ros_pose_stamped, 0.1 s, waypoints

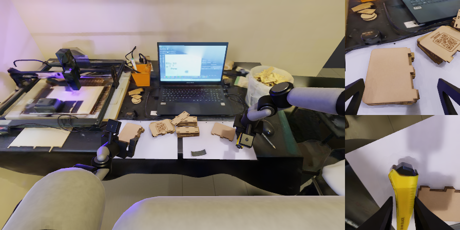R 485 -225 51, -1 1 -100, 39 92 1, 25. L 483 248 64, 86 -31 -42, -34 -94 -1, 89. Base. Camera 63 60 624, 70 0 -72, 0 -100 0
right_pose: {position: {x: 0.4854, y: -0.2247, z: 0.0510}, orientation: {x: -0.200, y: -0.980, z: -0.004, w: 0.006}}
right_gripper: {position: 0.0252}
left_pose: {position: {x: 0.4828, y: 0.2479, z: 0.0641}, orientation: {x: 0.829, y: -0.149, z: 0.532, w: 0.088}}
left_gripper: {position: 0.0890}
base: {forward: 0.0000, left: 0.0000, turn_left: 0.000}

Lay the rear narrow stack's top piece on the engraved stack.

right_pose: {position: {x: 0.4885, y: -0.2246, z: 0.0530}, orientation: {x: -0.270, y: -0.963, z: -0.003, w: 0.003}}
right_gripper: {position: 0.0146}
left_pose: {position: {x: 0.4798, y: 0.2336, z: 0.0621}, orientation: {x: 0.847, y: -0.163, z: 0.498, w: 0.092}}
left_gripper: {position: 0.0900}
base: {forward: 0.0000, left: 0.0000, turn_left: 0.001}
